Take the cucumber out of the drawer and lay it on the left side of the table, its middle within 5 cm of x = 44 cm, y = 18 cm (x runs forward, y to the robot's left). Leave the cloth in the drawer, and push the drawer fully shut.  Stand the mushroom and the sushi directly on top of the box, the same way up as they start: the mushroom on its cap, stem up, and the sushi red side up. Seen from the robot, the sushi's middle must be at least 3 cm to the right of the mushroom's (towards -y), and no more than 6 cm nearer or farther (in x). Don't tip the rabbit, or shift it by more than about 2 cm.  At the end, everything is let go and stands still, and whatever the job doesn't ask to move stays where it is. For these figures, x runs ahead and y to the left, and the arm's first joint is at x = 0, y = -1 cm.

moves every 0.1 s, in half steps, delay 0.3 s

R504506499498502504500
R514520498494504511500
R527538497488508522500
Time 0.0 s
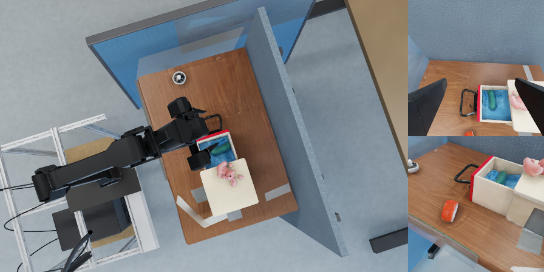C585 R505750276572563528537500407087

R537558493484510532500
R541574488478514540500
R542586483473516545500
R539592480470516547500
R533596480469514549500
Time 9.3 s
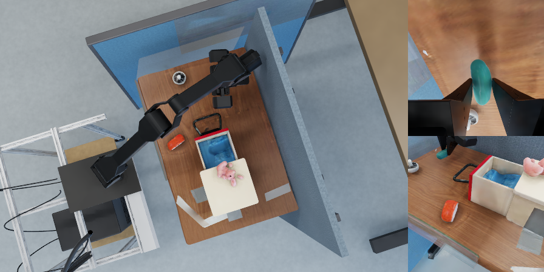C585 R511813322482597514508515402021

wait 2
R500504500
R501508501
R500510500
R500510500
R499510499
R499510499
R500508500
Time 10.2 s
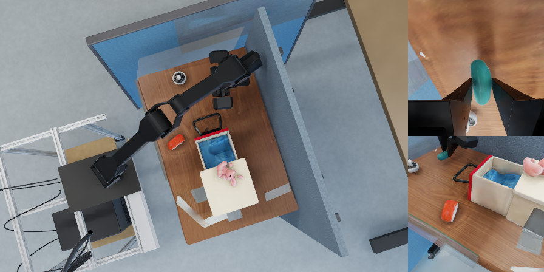C585 R511815322482597514508515401021

R500506500
R501508501
R500510500
R500510500
R500510500
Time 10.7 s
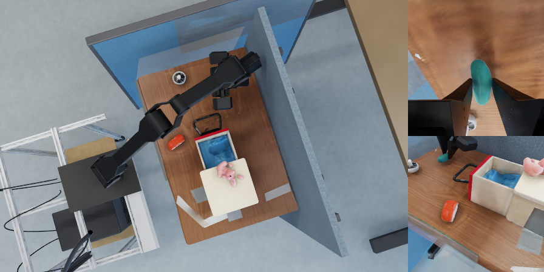C585 R511817321482597514508515401021

R500506500
R500506500
hold
hold
hold
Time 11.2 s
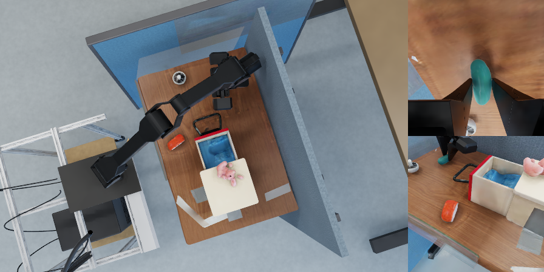C585 R511818322482597514508515401021

hold
R500498500500498500529
R500498500499500499529
R500486500501500499519
R499476499
R499468499
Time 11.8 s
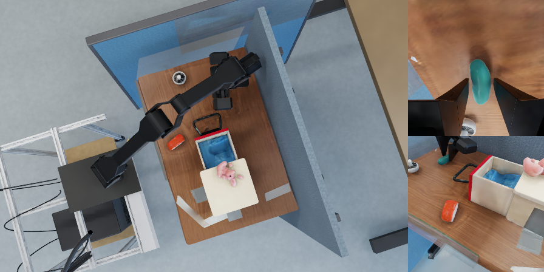C585 R511819322482597514508515402031

R499466499
R500474500
R500486500
R500496500
hold
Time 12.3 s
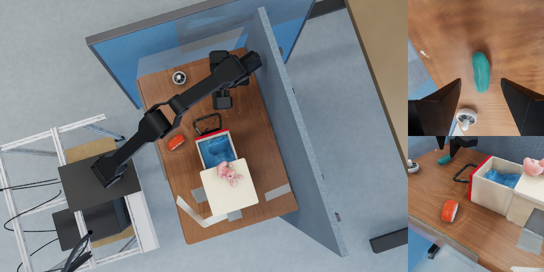C585 R511813321482597514508516402051

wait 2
R499498499499498499500
R492500494496492496500
R483500485492482491500
R474502478488474487500
R468502469485468484500
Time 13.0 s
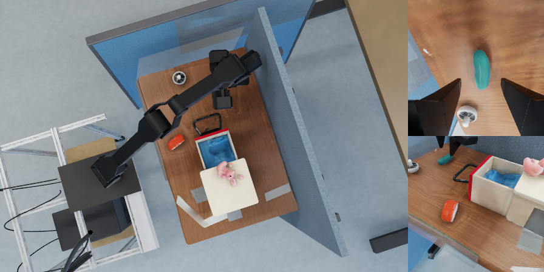C585 R510812321482597514508516402051

R463504464482464484500
R459506456479462484500
R456506451479460484500
R458506449481462485500
R459506451482466487500
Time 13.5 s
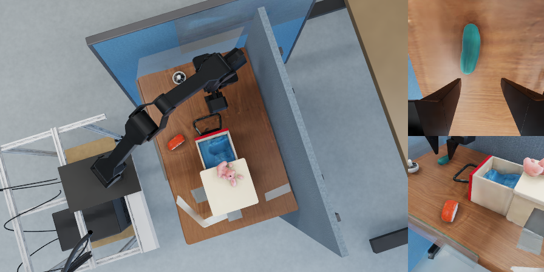C585 R503812315492600499535502406051

R466506455483472488500
R474504467489478491500
R485502478493486496500
R496500490496494498500
hold
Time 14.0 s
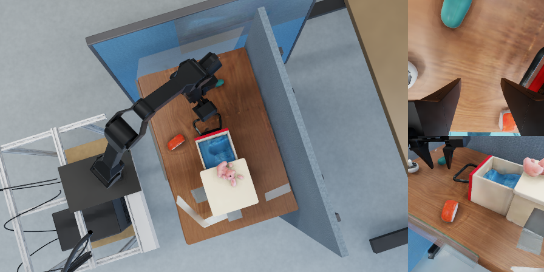C585 R493813304506598484560483422051

hold
hold
hold
R502506490
R508512479
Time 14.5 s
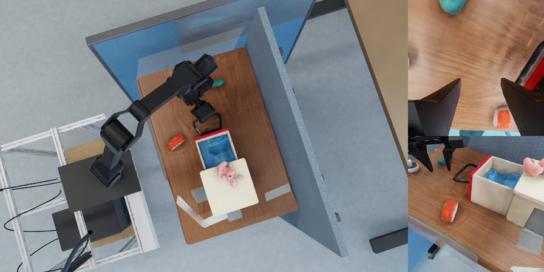C585 R491813302508598482564481425051

R508514473
R509512475
R506508480
R508504479
R509500475
R509502469
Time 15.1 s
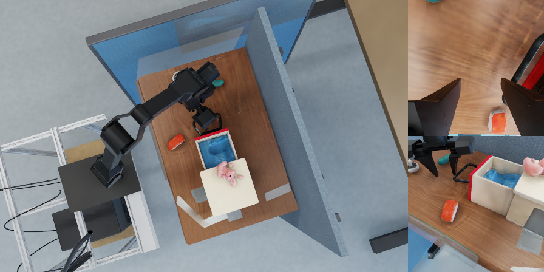C585 R493816297508598482563481425050

R509502469
R508500473
R508500473
R509500472
R511500471
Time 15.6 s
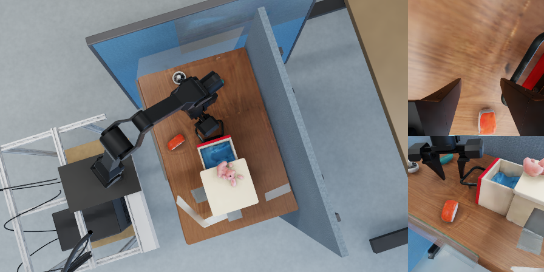C585 R495816292508598482563481425050

R511500471
R508502473
R508500473499500499500
R509500472
R509500469
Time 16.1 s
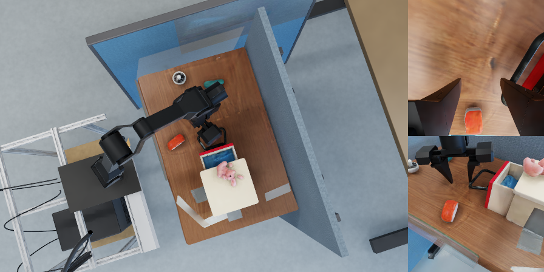C585 R497816285507598482563482425050

R509500469
R509500472
R509500475
R508502476
R505500479
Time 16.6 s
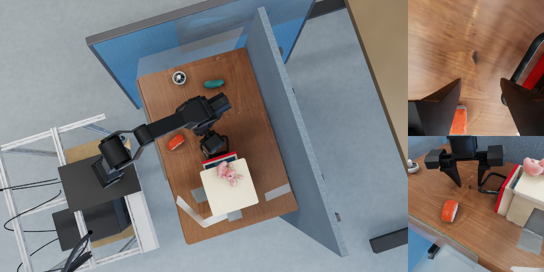C585 R499816278508598482563481425050

R505500485
R502502490
R503500492
R502500496
R502500496
